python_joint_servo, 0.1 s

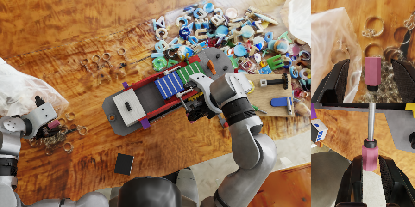R joints -134 -47 129 28 95 78 74, 255 -100 108, -26 43 -86, 43 -75 -50, 18. L joints -71 109 -81 8 -51 9 -63, 239 309 19, 28 -36 -89, -82 -57 -3, 49. Camera 117 -2 846, 23 1 -97, 4 -100 0
right.servo_j([-2.347, -0.821, 2.256, 0.483, 1.665, 1.368, 1.293])
right.gripper.move(0.018)
left.servo_j([-1.242, 1.904, -1.420, 0.134, -0.892, 0.161, -1.106])
left.gripper.move(0.049)

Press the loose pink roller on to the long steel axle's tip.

right.gripper.move(0.000)
left.servo_j([-1.233, 1.899, -1.430, 0.139, -0.897, 0.158, -1.103])
left.gripper.move(0.048)
